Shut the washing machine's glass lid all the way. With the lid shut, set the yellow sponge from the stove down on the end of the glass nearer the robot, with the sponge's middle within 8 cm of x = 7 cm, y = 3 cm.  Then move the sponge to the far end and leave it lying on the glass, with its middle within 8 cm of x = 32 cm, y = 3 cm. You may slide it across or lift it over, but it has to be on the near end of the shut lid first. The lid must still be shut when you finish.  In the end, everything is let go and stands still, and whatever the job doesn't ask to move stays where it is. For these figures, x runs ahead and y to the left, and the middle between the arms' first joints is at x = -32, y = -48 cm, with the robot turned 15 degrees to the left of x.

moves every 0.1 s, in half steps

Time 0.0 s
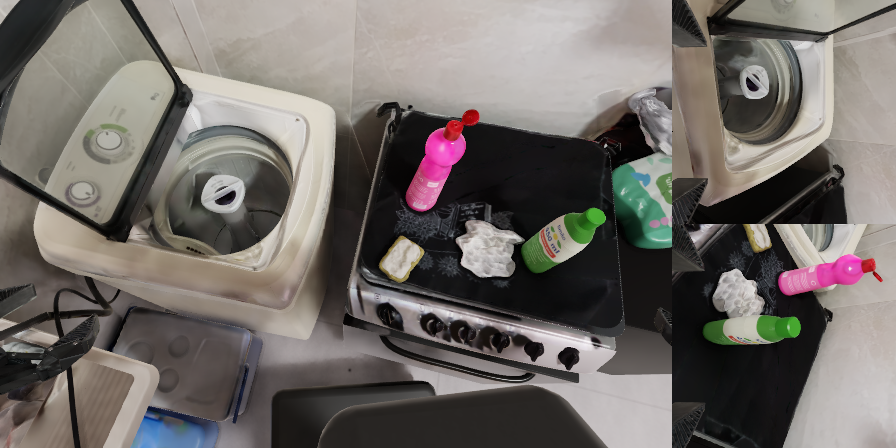C566 R623629284468560573592500540108e614634179 L408629280531559574592499462108e416623167

L494498508502498498500e498504506
L472496528508496497500e492516524
L446494557514492493500e485532549
L427496582517488487500e477542573
L415502601519486485500e474542593
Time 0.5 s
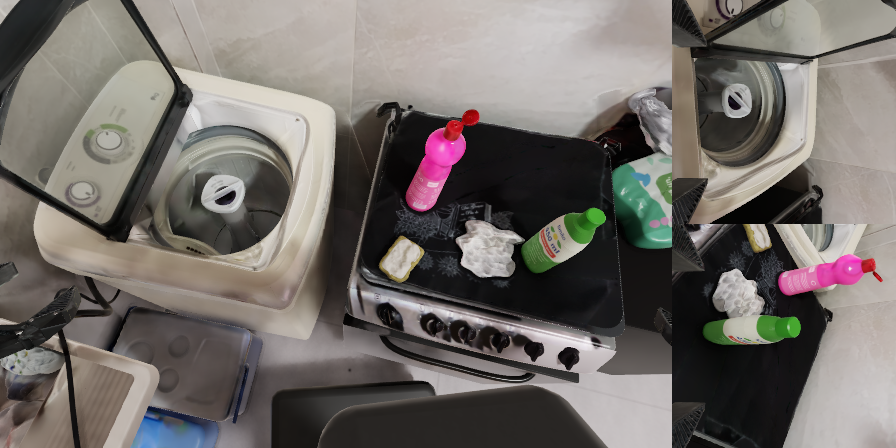C566 R623629284468560573592500540108e614634179 L395629293529550582595497469108e413629178

L413508615517486487500e473538605
L416516621513488489500e473530611
L424518621508490493500e473518611
L435520612504490494500e478508601
L446516595502492498500e482500587
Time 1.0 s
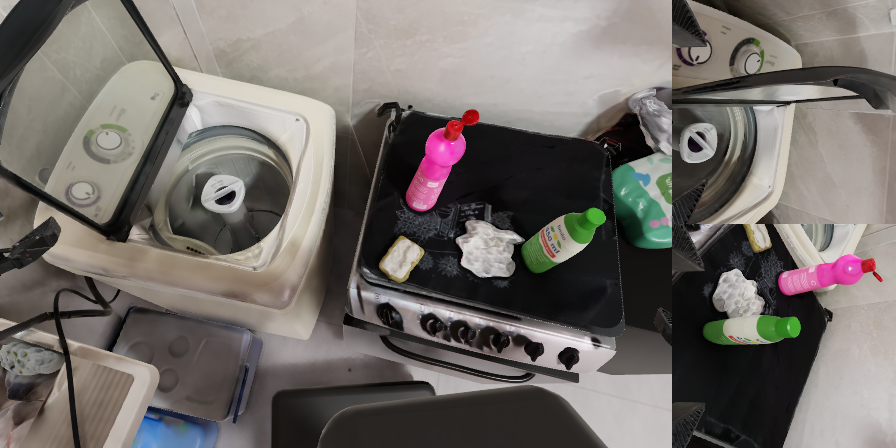C566 R623629284468560573592500540108e614634179 L375634320522542588597493479108e407635202

L459512572502494500500e486496565
L477506545e491494540
L491502519e495496518
L498498506
hold
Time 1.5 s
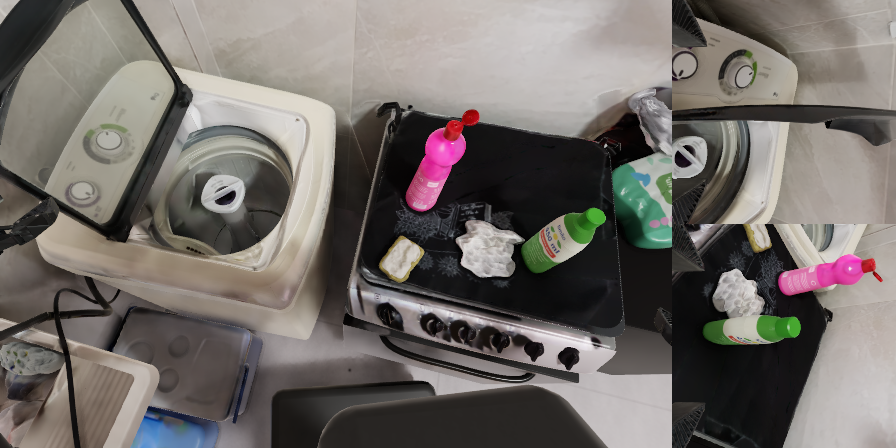C566 R623629284468560573592500540108e614634179 L371635328521541589598493481108e406634210

hold
hold
L512498499499500508460
L522498497501500514460
L532502494503502514460
L531502492503502514460
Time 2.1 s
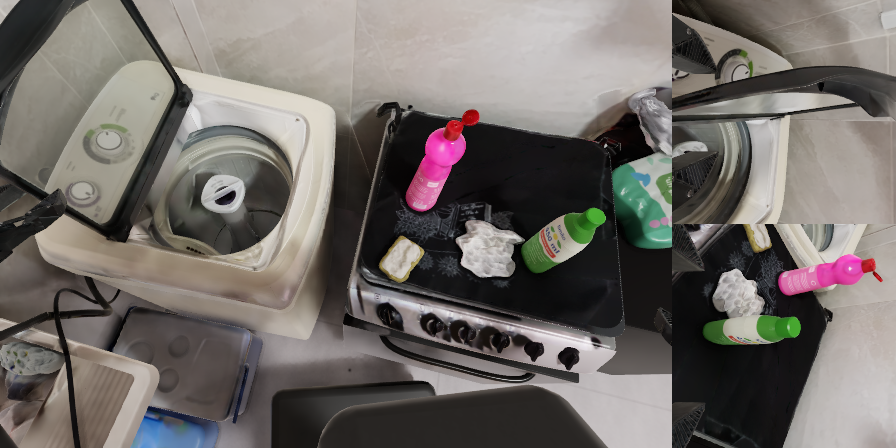C566 R623629284468560573592500540108e614634179 L374635328518542589598501480072e407636208

L525500492503500512460
L527500492503502512465
L535504492503506512478
L542506495503506512489
L538508494501504512500
